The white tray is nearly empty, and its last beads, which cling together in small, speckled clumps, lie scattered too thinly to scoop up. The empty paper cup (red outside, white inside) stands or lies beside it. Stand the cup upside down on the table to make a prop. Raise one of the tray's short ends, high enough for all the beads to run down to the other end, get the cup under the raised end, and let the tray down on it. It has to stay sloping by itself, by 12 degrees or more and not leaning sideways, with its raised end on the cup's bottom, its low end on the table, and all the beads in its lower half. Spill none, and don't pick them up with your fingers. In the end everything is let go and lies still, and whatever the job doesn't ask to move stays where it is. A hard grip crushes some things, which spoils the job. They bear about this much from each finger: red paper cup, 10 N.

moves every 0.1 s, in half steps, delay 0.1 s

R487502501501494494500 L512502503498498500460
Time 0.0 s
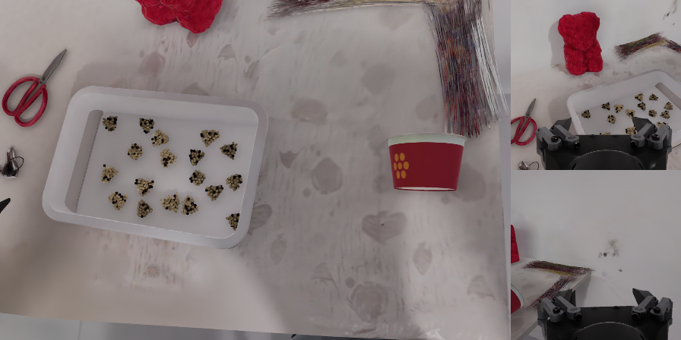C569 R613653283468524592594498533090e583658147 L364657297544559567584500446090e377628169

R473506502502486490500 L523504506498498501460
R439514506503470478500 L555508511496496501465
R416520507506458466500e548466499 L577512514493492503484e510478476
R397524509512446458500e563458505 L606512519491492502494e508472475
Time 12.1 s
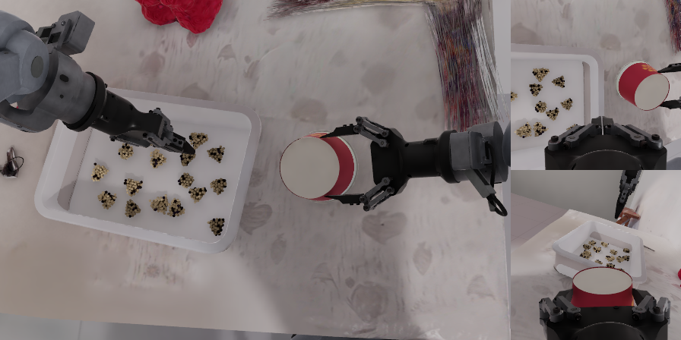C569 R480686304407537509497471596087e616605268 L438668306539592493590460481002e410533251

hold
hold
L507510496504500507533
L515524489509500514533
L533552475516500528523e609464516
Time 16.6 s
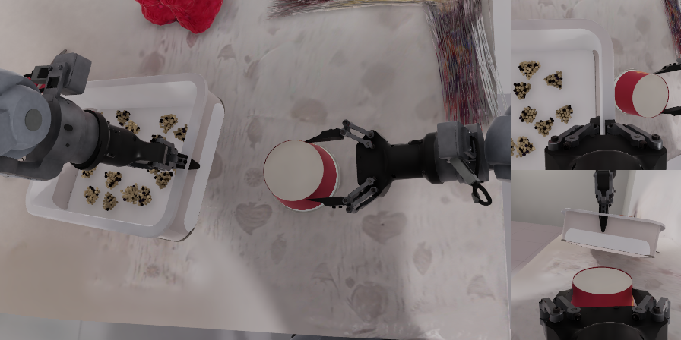C569 R474686303405530504501488599087e611608273 L437672303541591506590461480006e394538238

R488518499486502509500 L476468507496498489494
R489518504488504507500 L474468506496498489494
R491516504490504506500e480508516 L474470506498498489494e518490504
R493510503493502504500e482498516 L480478506497500493494e537480519
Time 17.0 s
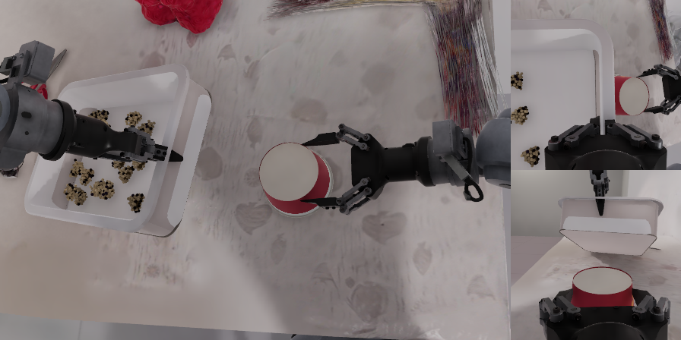C569 R471689303403525504503497600087e608612275 L433665304549587504586453481006e397535237

R497508503 L485486503497500495494
R499502504 L491496502
L494502501e514494510
L497504497e517492508
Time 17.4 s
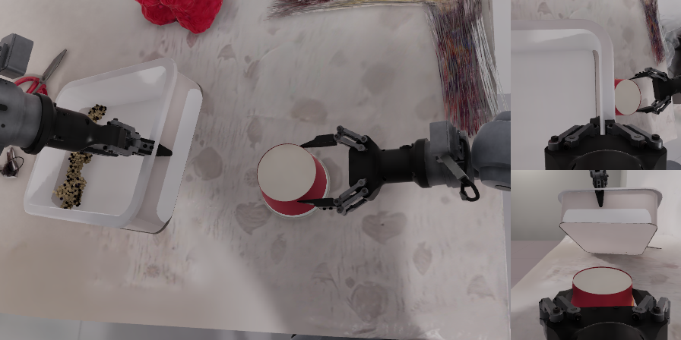C569 R471691303403524504504499600087e606612277 L431662305552585503584449481006e401534239

L497504497
L497504497
L497504497
L497502497
L499502498
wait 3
R482504500498500501500
R461506501
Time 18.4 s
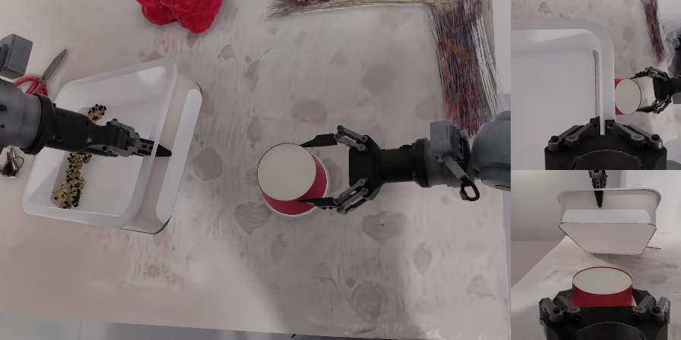C569 R470691304403524504504500600087e605613278 L431662304552585503584449482006e402533240

R426512501
R401516503501500502500
R405520500
R425526503e428516536
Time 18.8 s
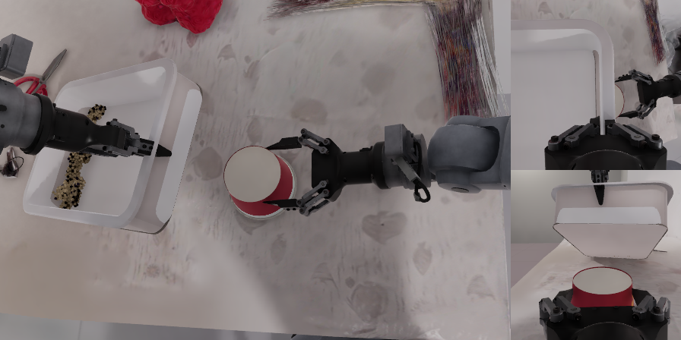C569 R454693304403522503503500600087e595617284 L431662304552585503584449482006e402533240

R457522506499502498500e446498526
R479516501
R497508505
R498504501
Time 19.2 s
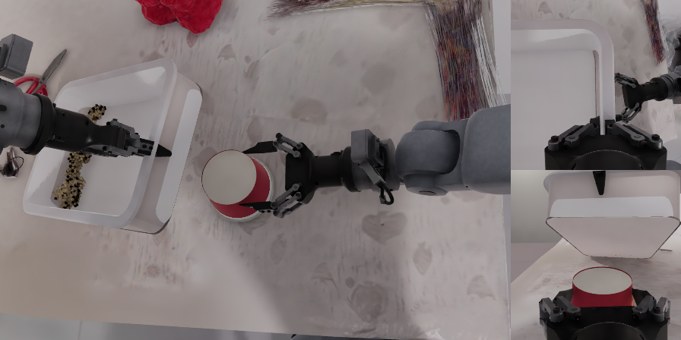C569 R446696304403523503503500600087e585619289 L431662304552585503584449482006e402533240

R500504500
R500504500
hold
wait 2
R502502500500500498504
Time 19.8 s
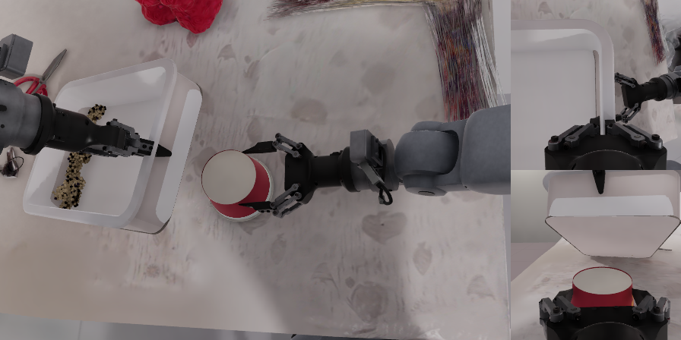C569 R446696304403523504504500600087e585619289 L431662304552585503584449482006e402533240

hold
R513496499
R525496500
R558492499
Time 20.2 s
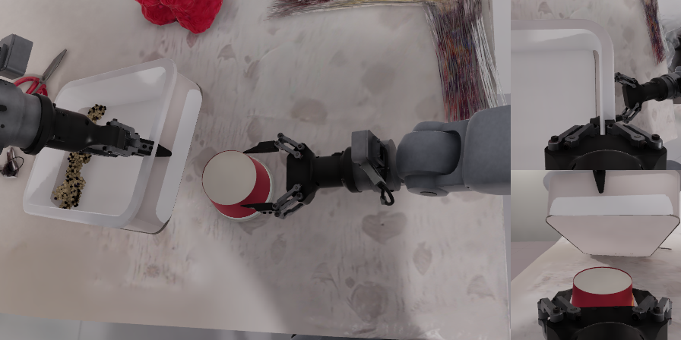C569 R447697304403524504504500600089e587618288 L431662304552585503584449482006e402533240

R585488495e557466475
R576490499e551470477
R552494496
R524494495
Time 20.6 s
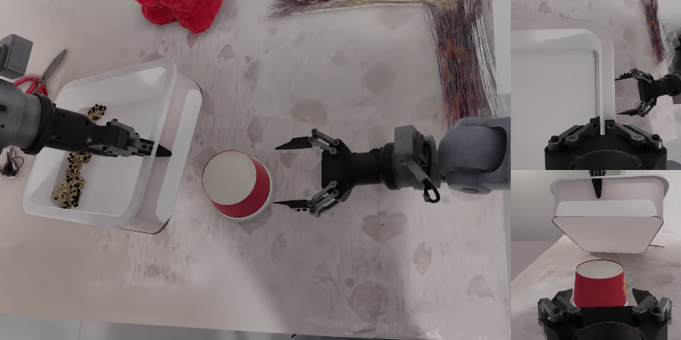C569 R461695304403524504504500600089e595613284 L431662304552585503584449482006e402533240

R509498498
hold
hold
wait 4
L507514497501500506494
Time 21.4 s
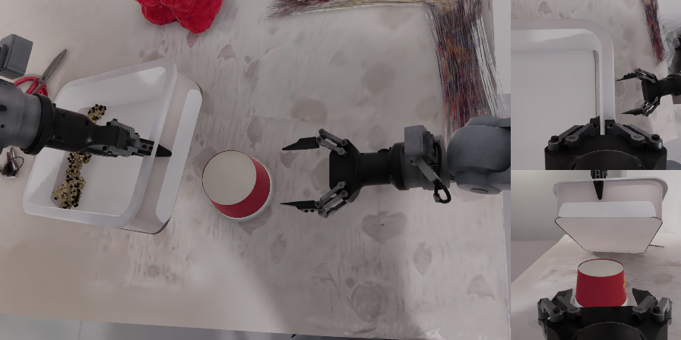C569 R463695304403524504504500600089e597613283 L431662304552585503584449482006e403533240

L513524497502500511494
L533548489504502517494e572476542
L544566488505502524494e591476557
L544568480503502523494
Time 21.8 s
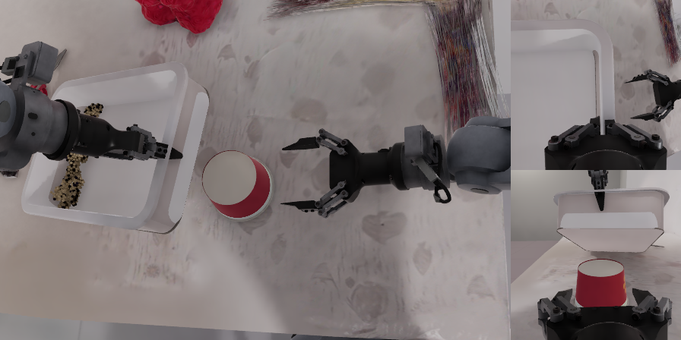C569 R463695304403524504504500600089e597612283 L434670305542590507589459481006e410530245

L539560484502502519494
L531542489501502513494
L525528491500504508494
L518516494
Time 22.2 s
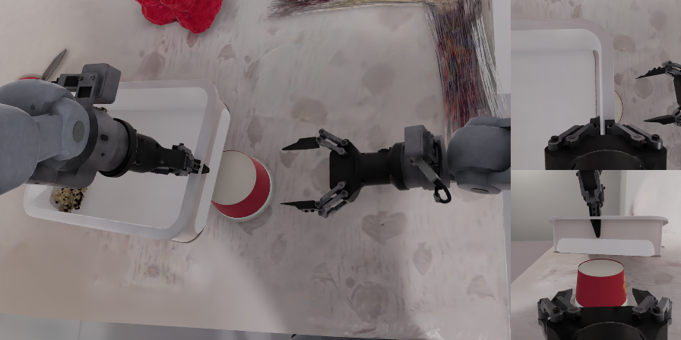C569 R463695304403524504504500600089e597612283 L439681303530595508594472481006e420529253

L515508495500502502494
L513502497e487502495
L511500496e483502494
L511498498
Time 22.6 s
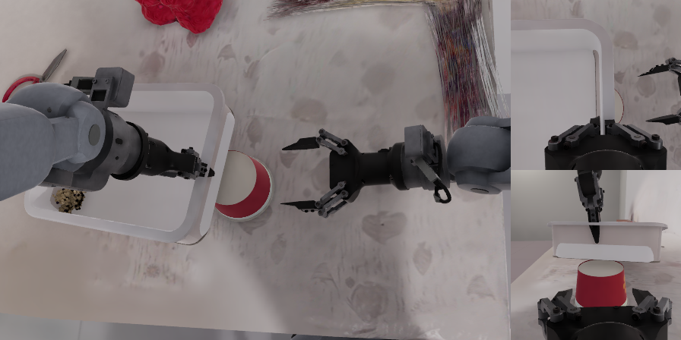C569 R463695304403524504504500600089e597612283 L440683302527596508595475480006e421530254

L511498498
L509498498
L508498500
L508498500
L508498500
L506498499
L504498499
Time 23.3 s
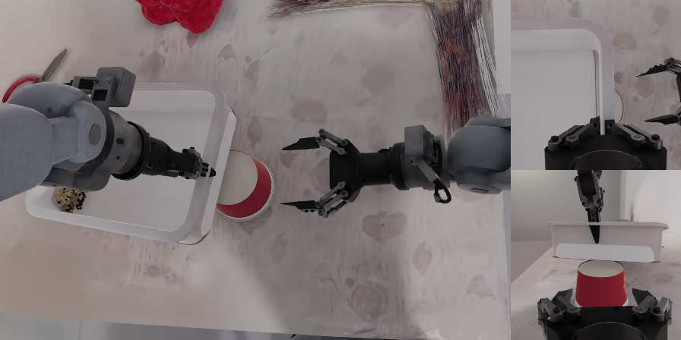C569 R463695304403524504504500600089e597612283 L441683302528596508595474480006e420530254

L502498499500500498530
L502498499500500498530
L493492503501500502524
L490486506501500502507
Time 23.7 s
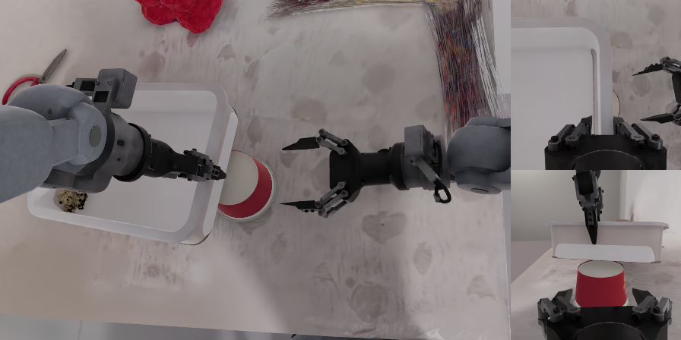C569 R463695304403524504504500600089e597612283 L442682302529595508594473480032e420530253

L485468505
L480454506
L476442513
L476436513
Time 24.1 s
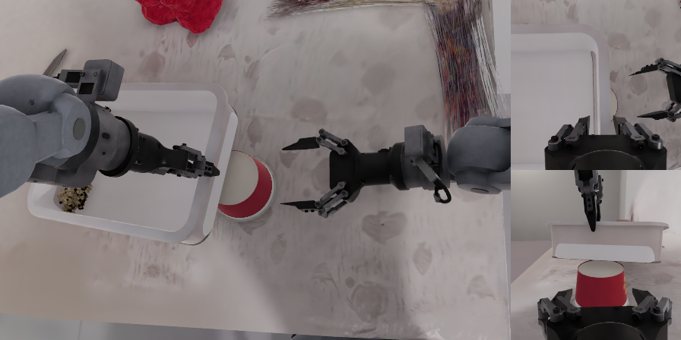C569 R463695304403524504504500600089e597612283 L440675301529595507594473479035e421527248

L478446513
L481460510
L488480505
L492494506e513496499
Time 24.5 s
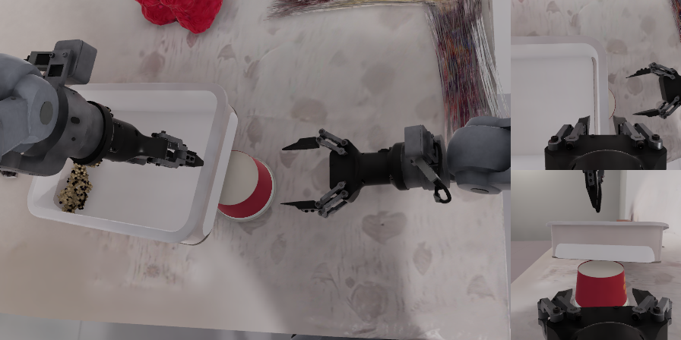C569 R463695304403524504504500600089e597612283 L438666302529595508594473479035e422524240

L493498504e512498503
L493500503
L493500503
L493500503
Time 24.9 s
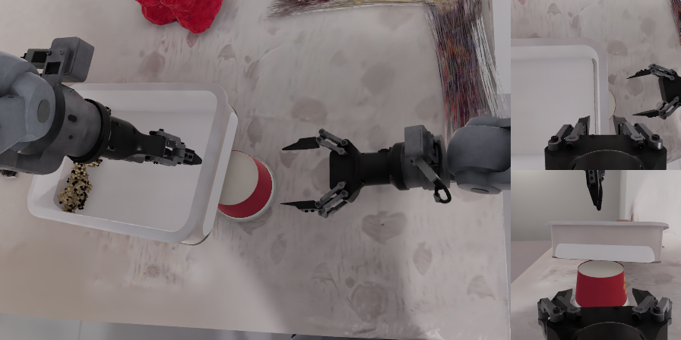C569 R463695304403524504504500600089e597612283 L438666303529595508594473479035e423523240

L495500503
hold
hold
hold
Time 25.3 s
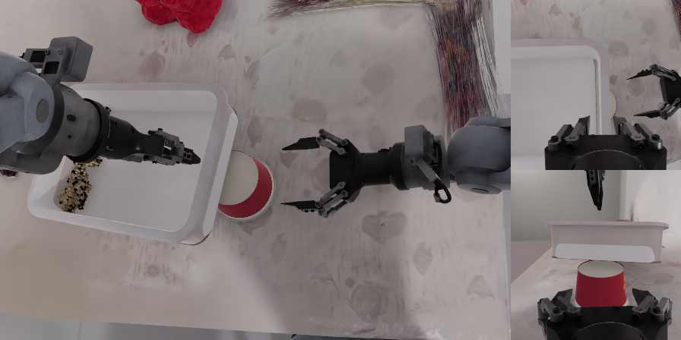C569 R463695304403524504504500600089e597612283 L437666303528596508594474479035e423523240

hold
hold
hold
hold
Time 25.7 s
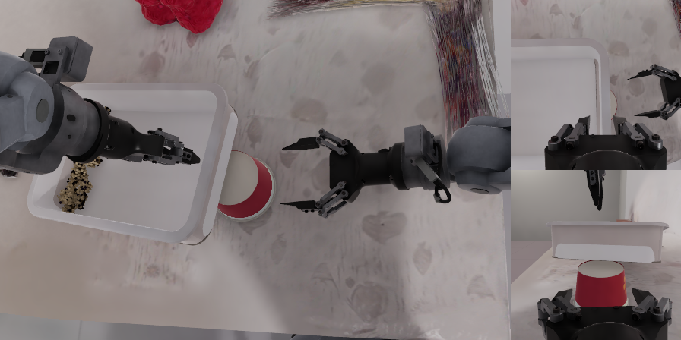C569 R463695304403524504504500600089e597612283 L437666303528596508594474479035e423523240

hold
hold
hold
hold
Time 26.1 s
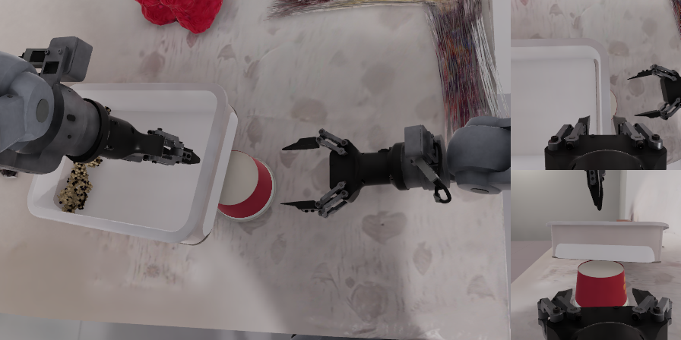C569 R463695304403524504504500600089e597612283 L437666303528596508594474479035e423523240

hold
hold
hold
hold
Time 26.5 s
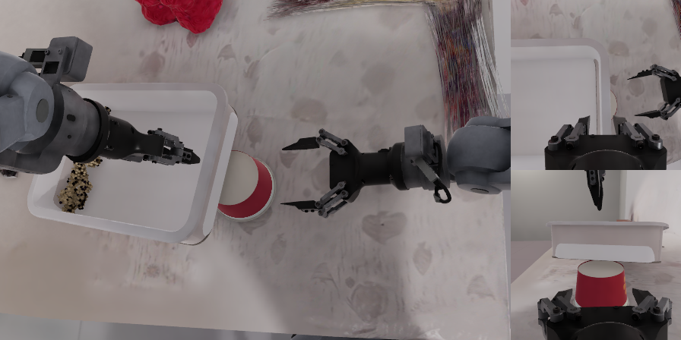C569 R463695304403524504504500600089e597612283 L437666303528596508594474479035e423523240

done
